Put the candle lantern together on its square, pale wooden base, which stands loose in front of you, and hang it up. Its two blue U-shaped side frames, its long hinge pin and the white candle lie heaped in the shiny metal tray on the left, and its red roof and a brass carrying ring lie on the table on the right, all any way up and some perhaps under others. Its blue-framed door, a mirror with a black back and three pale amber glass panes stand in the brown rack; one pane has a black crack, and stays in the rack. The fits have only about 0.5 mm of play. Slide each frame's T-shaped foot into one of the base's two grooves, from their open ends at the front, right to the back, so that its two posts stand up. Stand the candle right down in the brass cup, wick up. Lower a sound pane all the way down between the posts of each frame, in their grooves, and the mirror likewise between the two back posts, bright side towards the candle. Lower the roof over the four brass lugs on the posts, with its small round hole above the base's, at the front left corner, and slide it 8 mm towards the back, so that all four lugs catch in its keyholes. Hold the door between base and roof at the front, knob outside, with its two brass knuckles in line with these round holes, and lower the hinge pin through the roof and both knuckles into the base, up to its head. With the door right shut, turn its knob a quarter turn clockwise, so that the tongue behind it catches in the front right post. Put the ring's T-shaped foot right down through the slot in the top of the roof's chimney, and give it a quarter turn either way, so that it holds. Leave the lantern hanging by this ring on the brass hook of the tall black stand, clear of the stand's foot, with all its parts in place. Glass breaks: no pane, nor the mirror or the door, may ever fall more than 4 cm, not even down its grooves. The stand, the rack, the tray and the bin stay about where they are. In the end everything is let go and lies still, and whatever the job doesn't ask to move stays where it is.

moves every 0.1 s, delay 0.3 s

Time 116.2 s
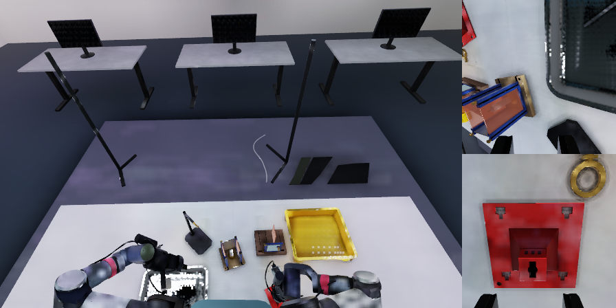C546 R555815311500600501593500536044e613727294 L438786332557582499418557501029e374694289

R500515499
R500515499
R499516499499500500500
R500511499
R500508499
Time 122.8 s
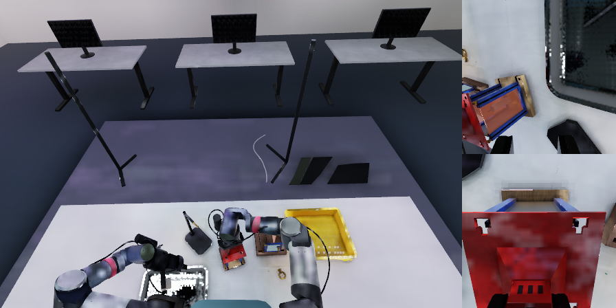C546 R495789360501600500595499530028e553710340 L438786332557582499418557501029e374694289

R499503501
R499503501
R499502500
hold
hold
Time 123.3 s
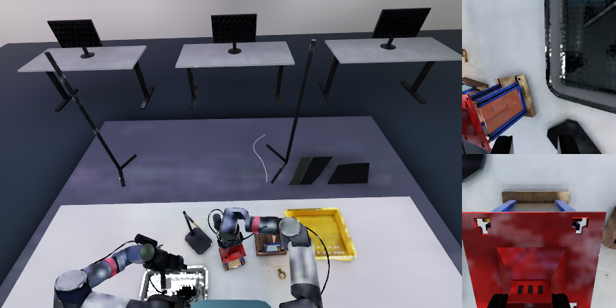C546 R494789360501600500595500530028e553710340 L438786332557582499418557501029e374694289

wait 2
R501502500
R501503500
R501503500
R500502500
R500503500
R500503500
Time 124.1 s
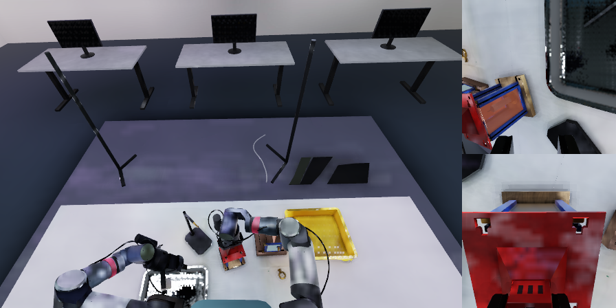C546 R494790360500600500595500530028e553711340 L438786332557582499418557501029e374694289

R500502500
R500502500
R500502500
R500503500
hold
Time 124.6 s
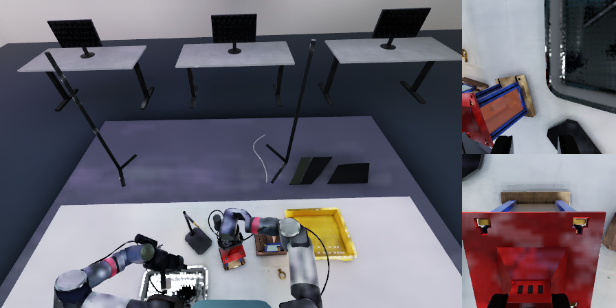C546 R494791360500600500595500530028e553711340 L438786332557582499418557501029e374694289

R500502500
R500502500
R501503500
hold
hold
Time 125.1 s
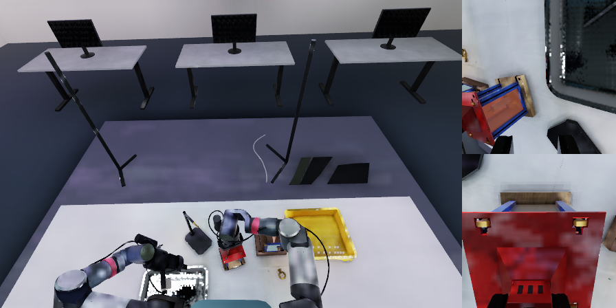C546 R494793360500600500595500530028e553712340 L438786332557582499418557501029e374694289

hold
hold
hold
R500500500500500500509
hold
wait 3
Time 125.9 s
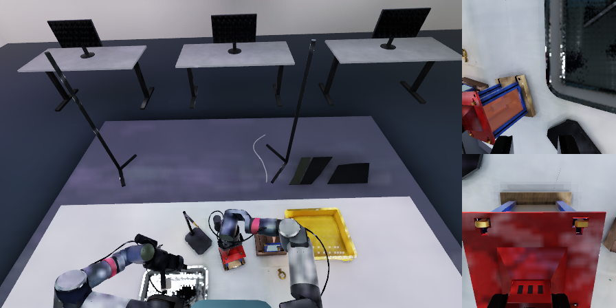C546 R494793360500600500595500530028e553712340 L438786332557582499418557501029e374694289

R500500501
R500500502
R499500503
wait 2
R499499502
R498499503
R498499502
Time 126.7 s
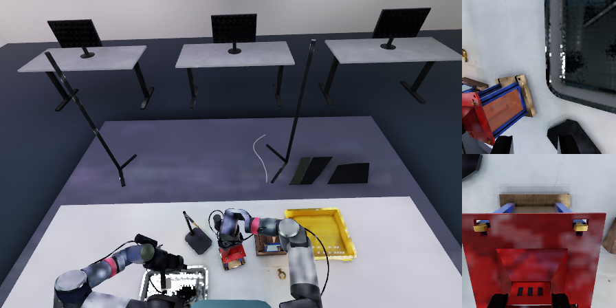C546 R494793361500600500595500530028e552712340 L438786332557582499418557501029e374694289

R498499502
R498499503
R498499503
R498499503
R499499502
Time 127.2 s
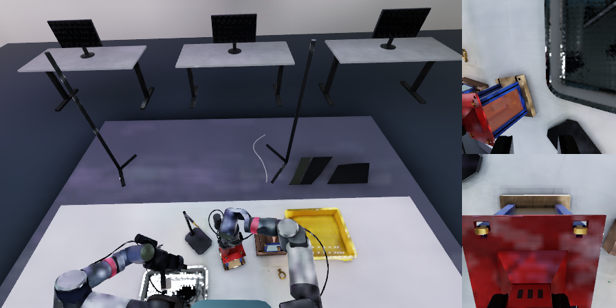C546 R494793362500600499595500530028e552713340 L438786332557582499418557501029e374694289

hold
hold
hold
hold
hold
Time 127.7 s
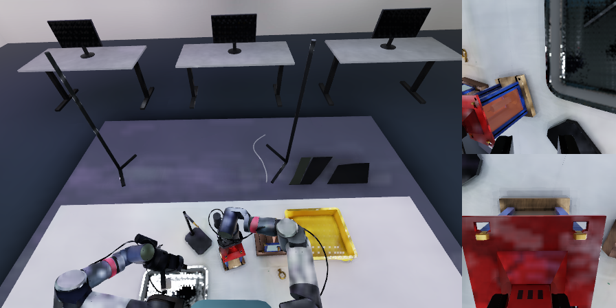C546 R494793363500600500595500530028e551713340 L438786332557582499418557501029e374694289

R499499500500500500514
R500500500500500500511
R500482500500500500506
R500465500
R498455502501500501487
R499456501500500500487
R500474500500500500492
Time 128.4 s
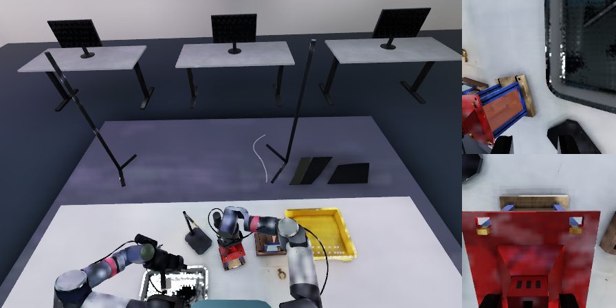C546 R494791362501600499595499530039e551712340 L438786332557582499418557501029e374694289

R499492501
R501501499
hold
hold
R504502502501501500500e504502500
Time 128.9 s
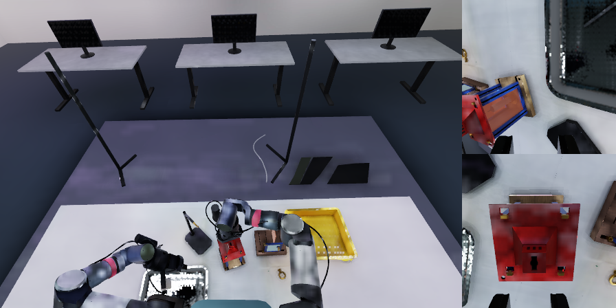C546 R493776363500600500595500530026e554704340 L438786332557582499418557501029e374694289

R511507507502503501500e513506500
R522513512504505503500e526511498
R534520516506508504500e538516495
R545524518508510504500e548520490
R555526517509512504500e555522484
R564526514511512503500e560520476
R570524509513512502500e562516469
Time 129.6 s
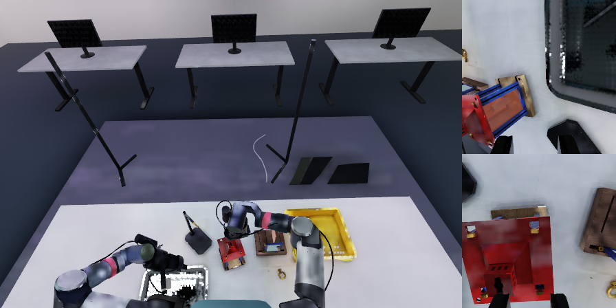C546 R502781368497600506597501524026e562707340 L438786332557582499418557501029e374694289

R573519503514511501500e561511462
R573512496514509500500e558504456
R569506489514506499500e552496453
R562499483513504498500e545489453
R553494478512501497500e537483455
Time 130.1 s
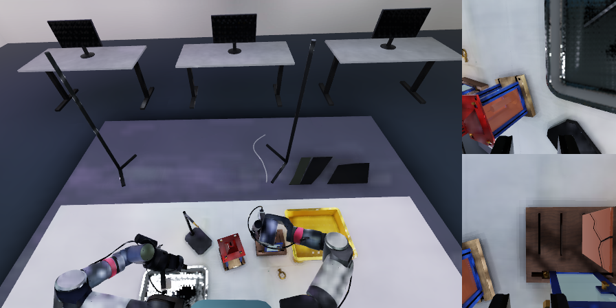C546 R534792375497595530600502504026e592716326 L438786332557582499418557501029e374694289

R542490477510499497500e528479460
R532489476508498497500e521477467
R522489480506497497500e514479474
R513491483503496498500e509484482
R506494490502498499500e505490490
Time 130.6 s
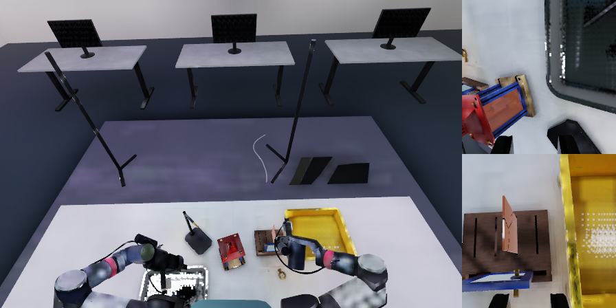C546 R565790365502585553600498499026e613709302 L438786332557582499418557501029e374694289

R503498496e501496497
hold
hold
hold
hold
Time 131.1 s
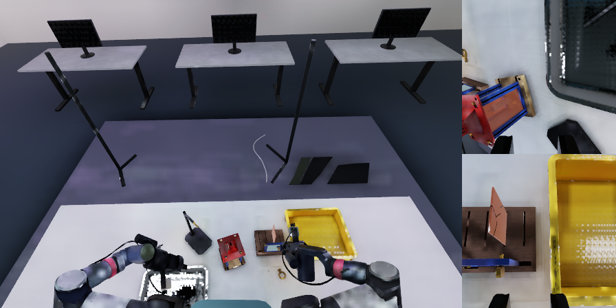C546 R570787360503582557600495502026e617703295 L438786332557582499418557501029e374694289

R498502500e500503501
R495510500502499500500e499513501
R491521499504499501500e498525502
R488530496504500501500e496535500
R484533493504500502500e494541498
R481531491505500503500e493541494
R482528489505500502500e492538492
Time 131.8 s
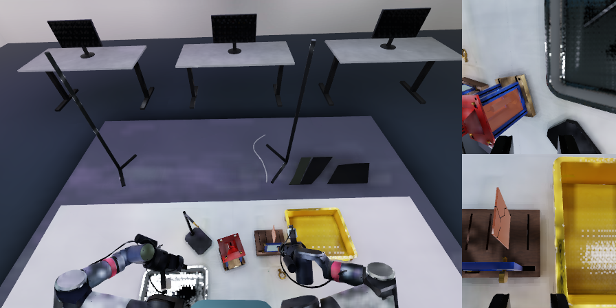C546 R568790360502580561600496503026e617708295 L438786332557582499418557501029e374694289

R484522490504501502500e492531492
R490514492e495519494
R496506496e498507497
R500502499
hold
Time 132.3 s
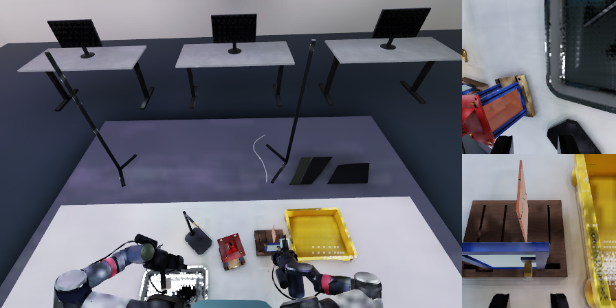C546 R559804357499573568600499503026e613727293 L438786332557582499418557501029e374694289

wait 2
R500506504
R499510508499499500500
R499511510
R499510511
R498511510499500501500
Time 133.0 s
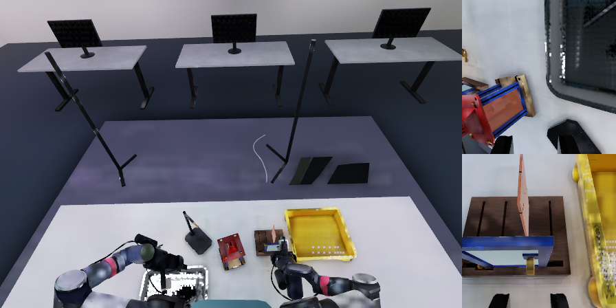C546 R559807357499573568600499503026e612729292 L438786332557582499418557501029e374694289

R498511510
R499507507499499500500
R499504504
R499503503
R500503503
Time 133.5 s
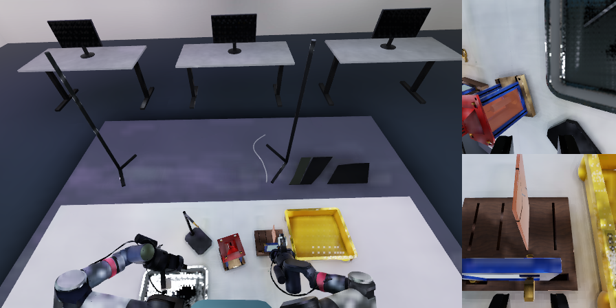C546 R558812362498574567600500504026e610732295 L438786332557582499418557501029e374694289

R499503502
R499502502500500500474
R499501500500500500474
R500500500500500500487
R500500500500500500494
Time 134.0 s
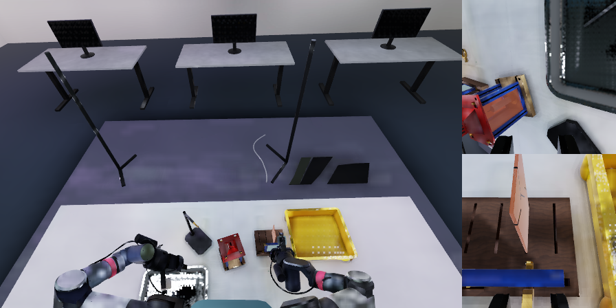C546 R558813364498575567600499504020e609732296 L438786332557582499418557501029e374694289

R499500500500500500494
R500500500500500500494
R500490500
R500481500
R499467501
R499459501
R499471504
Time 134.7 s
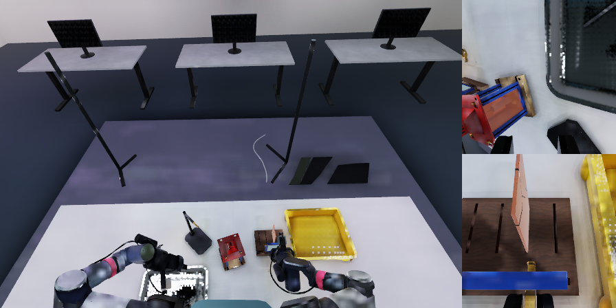C546 R558813364498575566600499504007e609732296 L438786332557582499418557501029e374694289

R499490503
hold
hold
R495503493500499499494e498505499
R480514475499496499494e494519495
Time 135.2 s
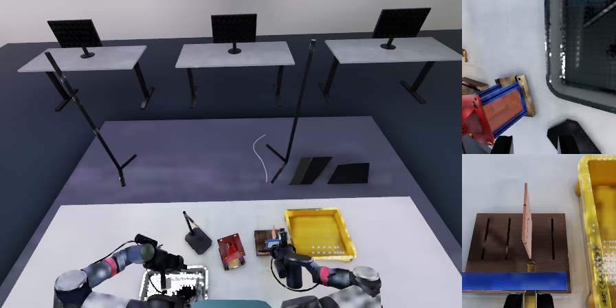C546 R558800364498575566600500504007e612724297 L438786332557582499418557501029e374694289

R460524452498492499494e488536489
R448523438498491501494e482546483
R445513437499493503494e479546478
R453503448500496504494e480539479
R468498466500498504494e486524485
R487498486e494510493
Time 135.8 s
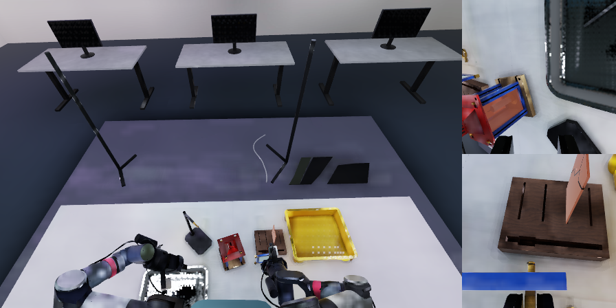C546 R542808346493575566599498514007e607738292 L438786332557582499418557501029e374694289

R497499497
hold
hold
hold
R485503506500498500494e490509505
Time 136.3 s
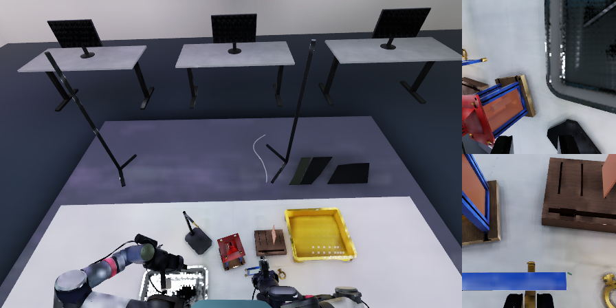C546 R532808334488575566599501517007e601748288 L438786332557582499418557501029e374694289

R453510517501492500494e467526516
R427512524503488500494e447534525
R434506520503489500494e452526522
R467501508501494500494e476511511
R493501502
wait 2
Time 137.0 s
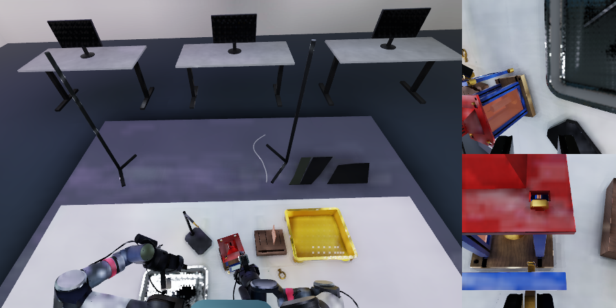C546 R509811341480573565595500530007e586758295 L438786332557582499418557501029e374694289

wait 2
R499501504501501500494
R498501506502501501494
R497501505
R498501504502500501494
R498501505
R498501504502500501494
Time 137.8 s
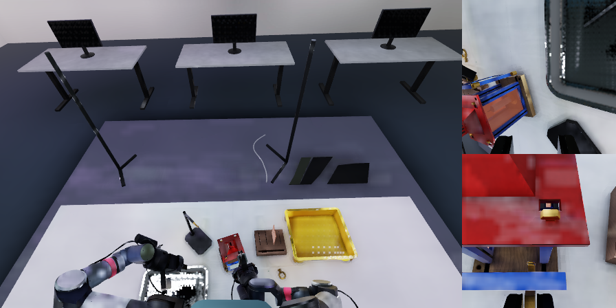C546 R507812343479572566595500531007e584759295 L438786332557582499418557501029e374694289

R498501503
R498501502
R498501502
R498501503
R499501502
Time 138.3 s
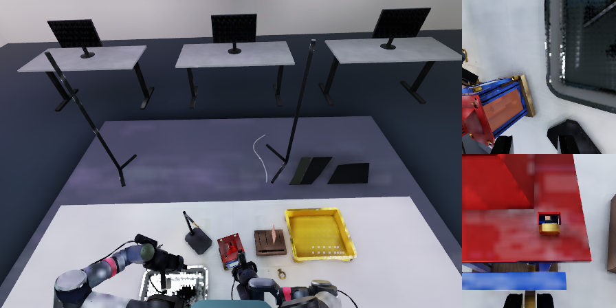C546 R506812346478570568595500530007e584759295 L438786332557582499418557501029e374694289

R499501502499501500494
R498500502498500499494
R499500503
hold
R499500501498501500494
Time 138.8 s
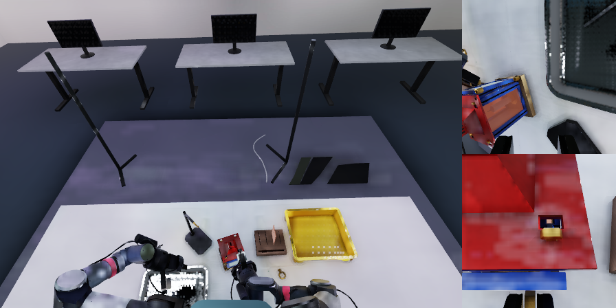C546 R506813347478571567595500530007e583759296 L438786332557582499418557501029e374694289

R499500502497500499494
R499499502497500499494
R499499502
R499499502498500499494
R499500502497500499494
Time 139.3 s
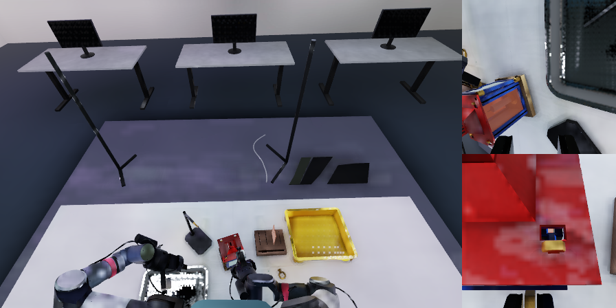C546 R505813348479573565595500530007e582758298 L438786332557582499418557501029e374694289

R499499503
R499499502498500499494
R499500501
R499499503
hold
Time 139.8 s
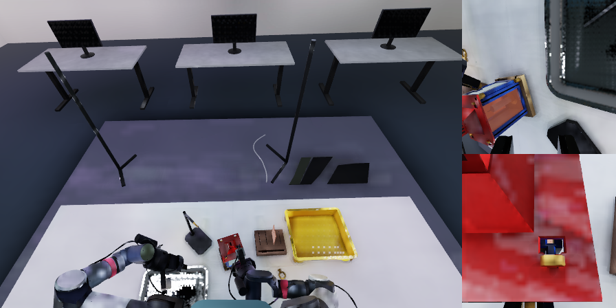C546 R505813349480576562595500530007e581758300 L438786332557582499418557501029e374694289

hold
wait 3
Le500501500
L498503500501502501500e500502499
L496506499503504502500e499502499
L494508500505506503500e499503499
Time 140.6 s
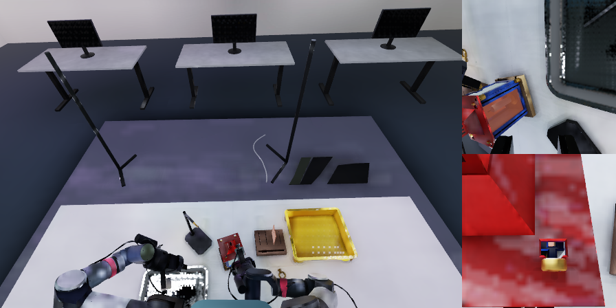C546 R505813349481577561595500530007e581758301 L438785333557582499418557502029e374694289

L491510499507508504500e499503498
L490513498508510504500e499504497
L488515498509511505500e499505497
L486517498510513507500e499505497
L484518499511515508500e499506497
